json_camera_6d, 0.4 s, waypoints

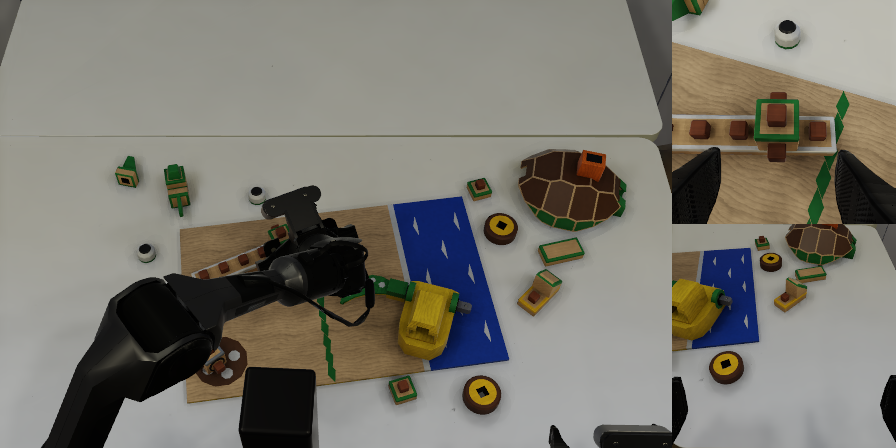R 291 231 891, 0 -39 92, 100 -1 0, 100. L -61 27 1195, -30 -10 95, 90 -35 25, 58. Camera 1082, 0 -58 -82
{"right": {"position": [0.291, 0.231, 0.891], "rotation": [-0.005, -0.919, -0.393, 1.000, -0.006, 0.000], "gripper": 0.100}, "left": {"position": [-0.061, 0.027, 1.195], "rotation": [-0.306, -0.931, -0.202, 0.902, -0.351, 0.251], "gripper": 0.058}}

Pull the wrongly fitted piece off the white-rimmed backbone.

{"right": {"position": [0.291, 0.231, 0.891], "rotation": [-0.005, -0.919, -0.393, 1.000, -0.006, 0.000], "gripper": 0.100}, "left": {"position": [-0.081, 0.017, 1.254], "rotation": [-0.309, -0.926, -0.216, 0.901, -0.358, 0.246], "gripper": 0.058}}
